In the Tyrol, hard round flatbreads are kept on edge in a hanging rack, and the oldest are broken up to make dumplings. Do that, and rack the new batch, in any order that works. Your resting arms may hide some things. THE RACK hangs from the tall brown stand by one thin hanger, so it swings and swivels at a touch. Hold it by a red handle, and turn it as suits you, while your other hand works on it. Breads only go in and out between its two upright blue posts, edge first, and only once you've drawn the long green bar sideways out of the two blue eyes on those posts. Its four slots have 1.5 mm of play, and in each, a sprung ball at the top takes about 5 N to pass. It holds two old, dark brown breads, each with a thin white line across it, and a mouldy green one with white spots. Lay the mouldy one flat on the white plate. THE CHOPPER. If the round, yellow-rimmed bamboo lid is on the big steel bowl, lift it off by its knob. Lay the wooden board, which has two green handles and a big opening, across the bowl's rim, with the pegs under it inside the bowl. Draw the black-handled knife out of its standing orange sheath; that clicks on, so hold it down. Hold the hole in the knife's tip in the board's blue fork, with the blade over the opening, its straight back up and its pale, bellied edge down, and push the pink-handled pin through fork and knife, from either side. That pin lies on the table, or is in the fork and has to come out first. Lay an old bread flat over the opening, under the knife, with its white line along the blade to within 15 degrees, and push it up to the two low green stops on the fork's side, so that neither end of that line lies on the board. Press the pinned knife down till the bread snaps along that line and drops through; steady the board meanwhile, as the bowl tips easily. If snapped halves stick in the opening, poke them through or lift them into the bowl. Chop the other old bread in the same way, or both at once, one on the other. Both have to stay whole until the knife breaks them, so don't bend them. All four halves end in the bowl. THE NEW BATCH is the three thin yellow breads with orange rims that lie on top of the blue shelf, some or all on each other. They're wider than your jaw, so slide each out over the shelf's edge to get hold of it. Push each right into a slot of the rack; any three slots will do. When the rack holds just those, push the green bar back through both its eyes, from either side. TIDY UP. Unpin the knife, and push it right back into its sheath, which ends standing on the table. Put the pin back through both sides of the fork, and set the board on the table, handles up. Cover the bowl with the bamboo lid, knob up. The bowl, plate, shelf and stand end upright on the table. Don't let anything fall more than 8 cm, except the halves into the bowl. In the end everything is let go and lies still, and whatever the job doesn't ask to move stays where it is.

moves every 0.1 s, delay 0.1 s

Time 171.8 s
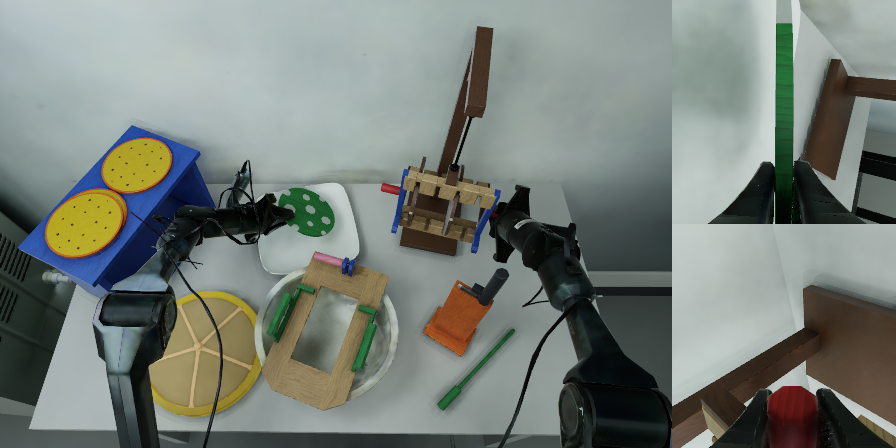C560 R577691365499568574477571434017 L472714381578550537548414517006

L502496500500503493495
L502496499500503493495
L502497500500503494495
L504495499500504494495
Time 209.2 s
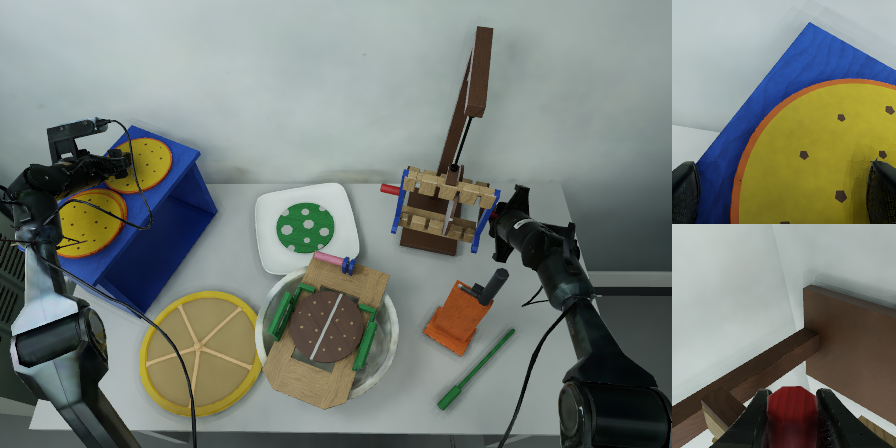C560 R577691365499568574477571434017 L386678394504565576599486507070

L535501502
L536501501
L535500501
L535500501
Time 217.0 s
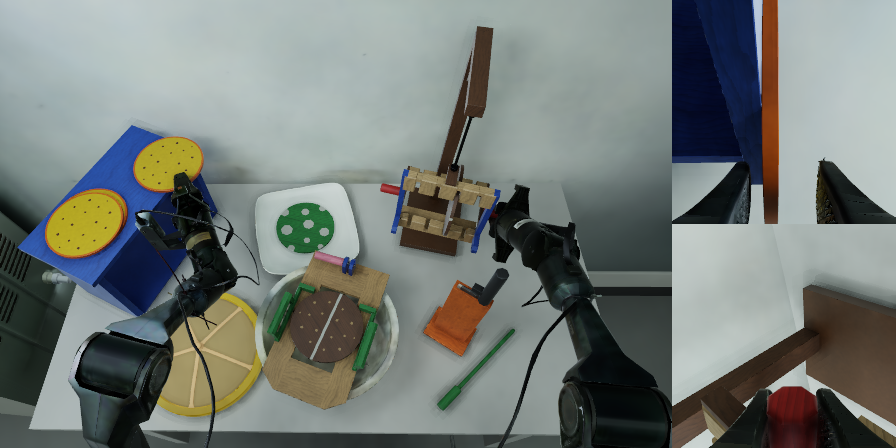C560 R577691365499568574477571434017 L423678382462499593501400499026

L494503507
L494503508
L495503505
L496503503
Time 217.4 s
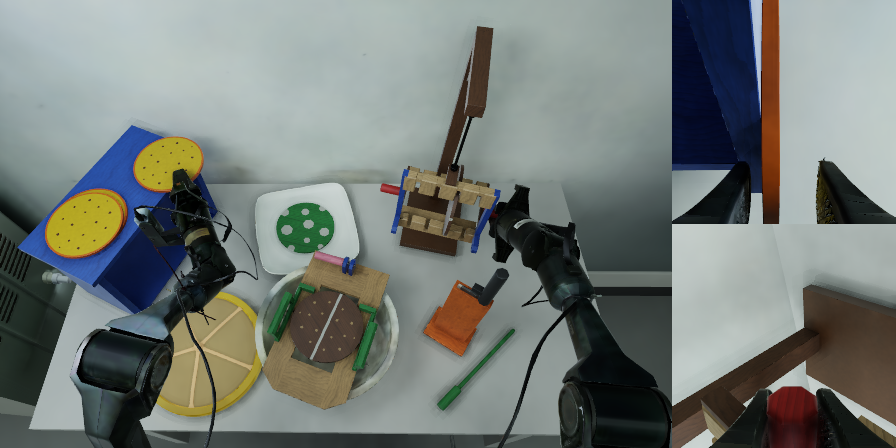C560 R577691365499568574477571434017 L422678384462499593501400499026

L496503501
L496503501
L497503501
L497503501
L498502500
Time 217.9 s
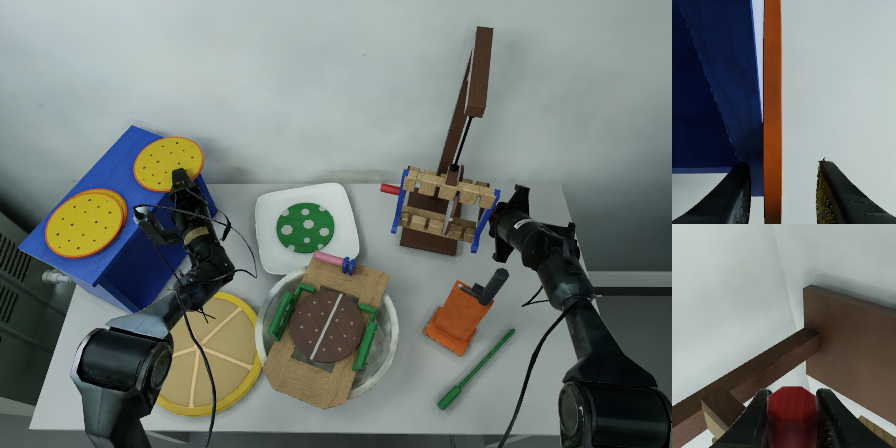C560 R577691365499568574477571434017 L422679385462500593501400500026

L498501500
L498501500
L498500500
L498500499
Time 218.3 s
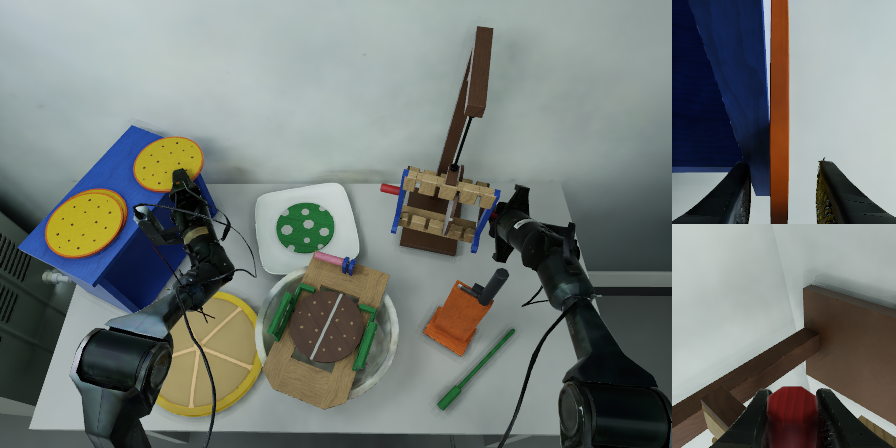C560 R577691365499568574477571434017 L422679385463500593501400501026

L498500499
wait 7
L499500500500500500474
L499500500500499500474
L499498500501499500488
L499499500500499500495
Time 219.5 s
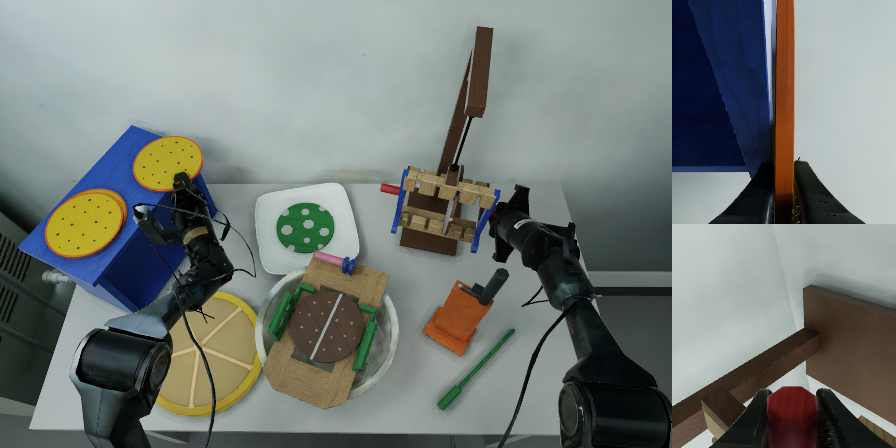C560 R577691365499568574477571434017 L422679385463501593501400501006

L499499500500499500495
L499499500500499500495
L504489496500501501495
L507478491500502501495
L518474486499509505495
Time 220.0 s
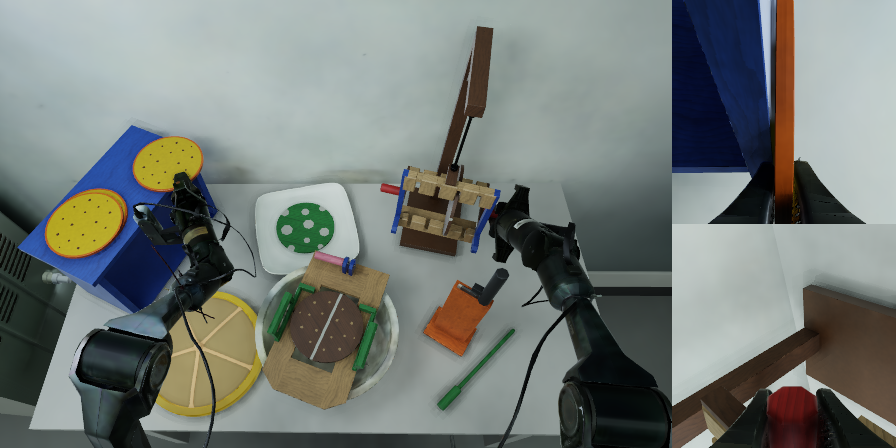C560 R577691365499568574477571434017 L421678384462502593501400503006

L529472483498516508495
L540478483497521511495
L544484484496524513495
L546488484495524514495
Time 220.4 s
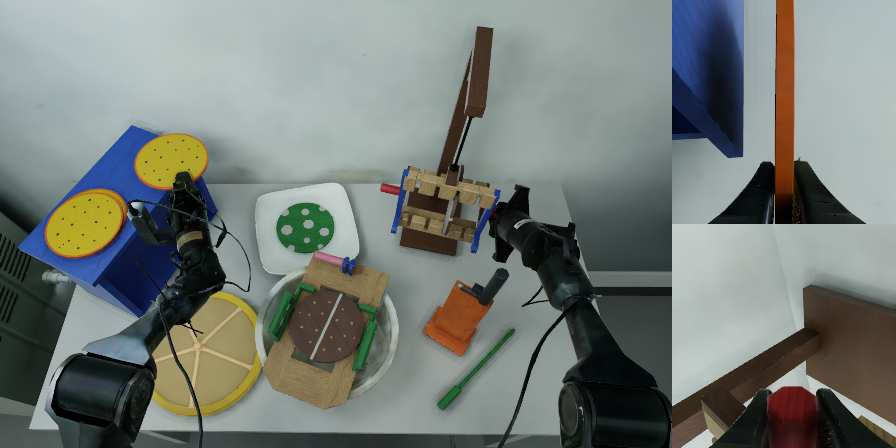C560 R577691365499568574477571434017 L428672378478502597511401505006

L546491483495524513495
L546492482495524513495
L546493481495523513495
L546494480495523514495
